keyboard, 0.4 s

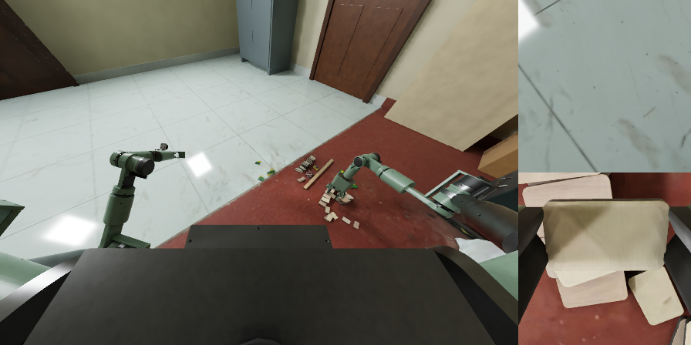R 499 863 478, 0 100 0, 68 0 -74, 46. L -455 574 570, -1 67 74, 100 3 -1, 75. Base. Camera 941, 0 79 61, 100 -1 0

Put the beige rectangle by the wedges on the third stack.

R> a10 f6 w4 q5 x6
